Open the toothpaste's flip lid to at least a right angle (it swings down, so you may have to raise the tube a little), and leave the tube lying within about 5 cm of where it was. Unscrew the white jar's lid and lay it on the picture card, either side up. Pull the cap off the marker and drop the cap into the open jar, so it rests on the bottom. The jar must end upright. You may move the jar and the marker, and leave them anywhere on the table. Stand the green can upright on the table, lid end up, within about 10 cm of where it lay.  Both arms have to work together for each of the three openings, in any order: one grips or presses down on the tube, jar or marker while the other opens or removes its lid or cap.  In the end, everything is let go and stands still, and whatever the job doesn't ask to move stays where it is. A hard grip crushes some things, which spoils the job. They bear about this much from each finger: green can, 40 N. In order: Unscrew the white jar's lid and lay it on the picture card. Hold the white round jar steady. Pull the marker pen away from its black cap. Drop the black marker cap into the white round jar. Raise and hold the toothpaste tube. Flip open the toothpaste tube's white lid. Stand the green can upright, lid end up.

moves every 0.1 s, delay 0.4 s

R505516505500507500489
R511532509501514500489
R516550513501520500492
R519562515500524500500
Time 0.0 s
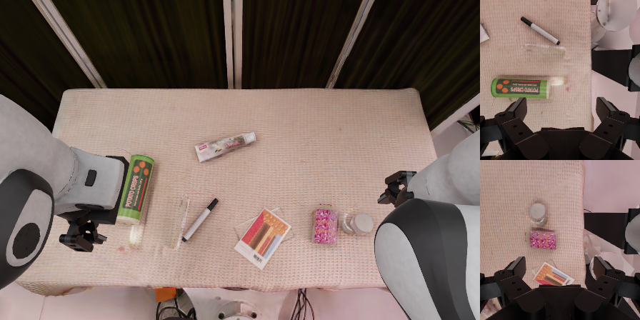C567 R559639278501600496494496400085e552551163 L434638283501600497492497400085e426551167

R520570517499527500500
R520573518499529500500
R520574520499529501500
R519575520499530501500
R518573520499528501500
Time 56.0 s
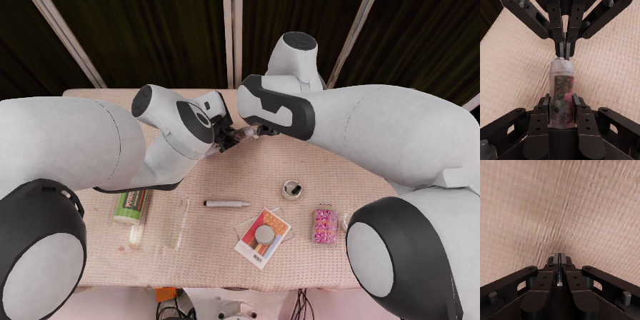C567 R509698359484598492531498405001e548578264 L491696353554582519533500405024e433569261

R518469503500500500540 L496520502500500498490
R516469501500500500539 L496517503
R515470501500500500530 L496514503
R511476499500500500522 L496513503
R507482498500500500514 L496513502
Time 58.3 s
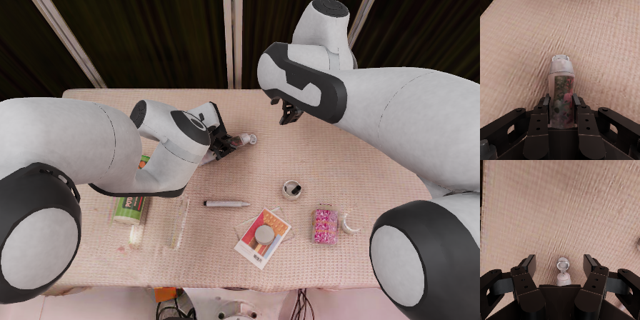C567 R521683365484599494531500405060e552573261 L488704351556580519532500405023e429573266

R500500497 L499506502
L499506501
L499506501
L499506501
L499505501
L499505501
L499505501
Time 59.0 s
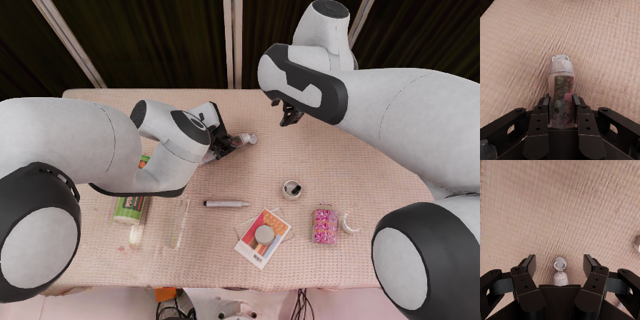C567 R521683364484599494531499405060e552573260 L488704352557580519532500405023e428574266

L499506501
L499506500
L499505500
L499505500
L499505500500500500540
L499505500500500500540
L499505500500500500540
L500504500500500500538
L500502500500500500529
L501500500500500500519
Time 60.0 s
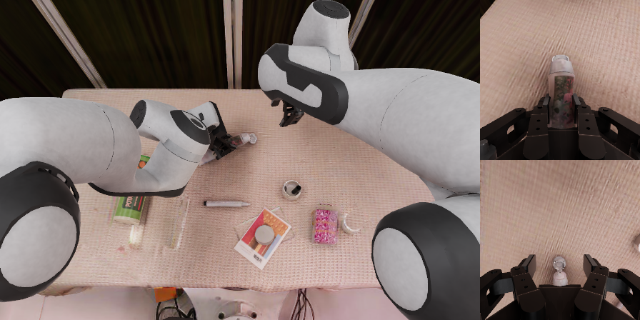C567 R521683364484598494530499405060e552573260 L488704352557580519533500405029e428574266

L501499500500500500509
hold
hold
hold
hold
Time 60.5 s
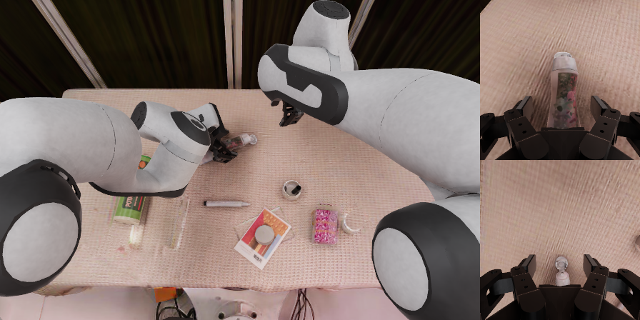C567 R521683364484598494530500405060e552573260 L488706352557580519532500405072e428575267

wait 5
L499499500
L499498499
L496493498
L494488497
L488479495
L484470492
L475463483497496502500
L467459474494492503500
L457459464490485505513
L448461456487480507513
L439464448485474509510
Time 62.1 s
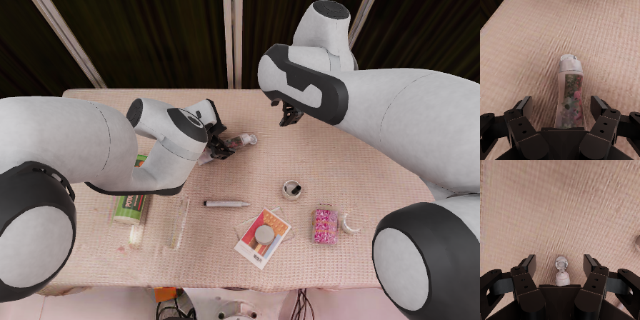C567 R521683364484598494530500405060e552573260 L486702354556580522534502406071e427572265

L434466443483471511500
L432468440482468512500
L433469439481466513500
L433474438482464513500
L434478438482463512500
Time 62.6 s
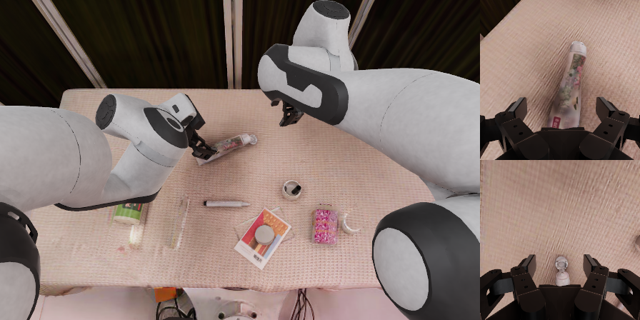C567 R521683364484598494530500405060e552573260 L470690347546585525554496416084e428560252

L434486437482463512500
L435493438482463511500
L441499443484466510500
L448504449485469509500
L460507458488476508500
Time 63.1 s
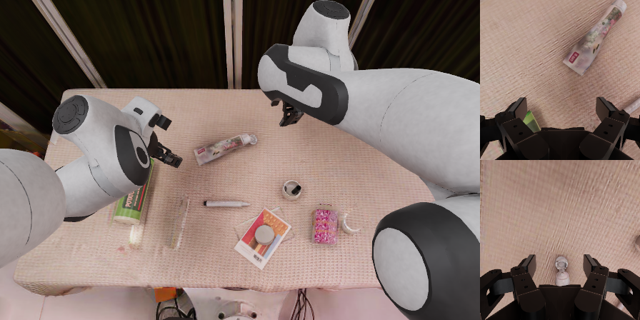C567 R521683364484598494530500405060e552573260 L444682333520596521584494447084e430549234

L469507466490481506500
L481506475493487504500
L488504481495492503500
L493502486497495502500
L494501487497497502500
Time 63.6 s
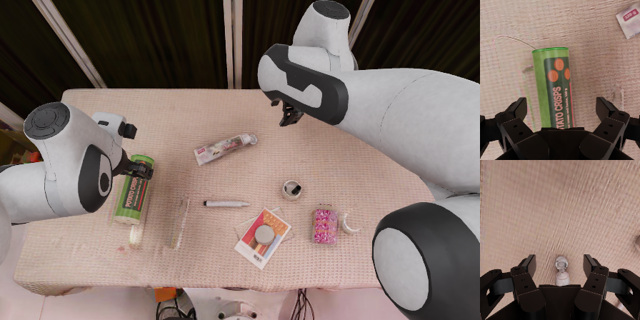C567 R521683364484598494530500405060e552573260 L423684319503600509598499481084e427546225

L495501488497497502500
L495501489497497502500
L495500489497497502500
L495500489498498502500
L495500489498498502500
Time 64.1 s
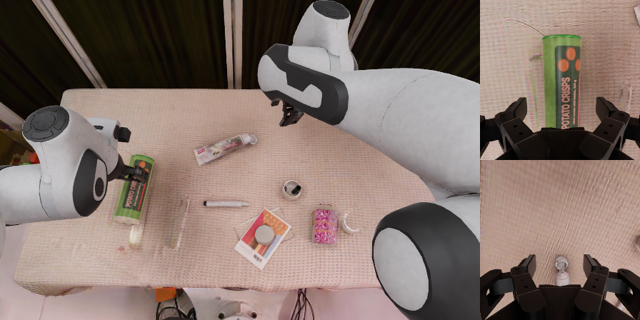C567 R521683364484598494530500405060e552573260 L421685316501600507599500488084e427546225

L495500489498498502500
L495500489498498501500
L495500489498498501500
L495500489498498501500
L495500489498498501500
L495500489498498501500
L496500490498498501500
L497499492
L499497495
L500497497
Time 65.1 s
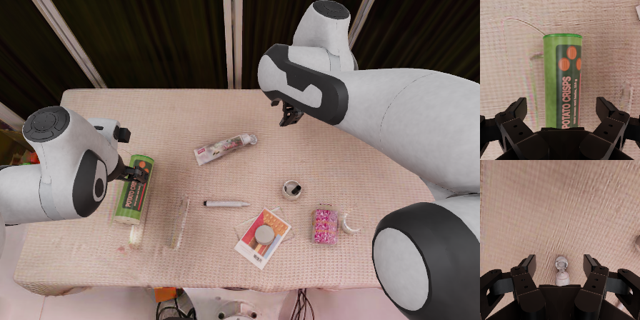C567 R521683364484598494530500405060e552573260 L420685316501600507599500489084e427546225

L501496497
L501497498
L501497497
L501497498
L501497498
L501497498
L501497498
L501497498
L501497498
L501498499
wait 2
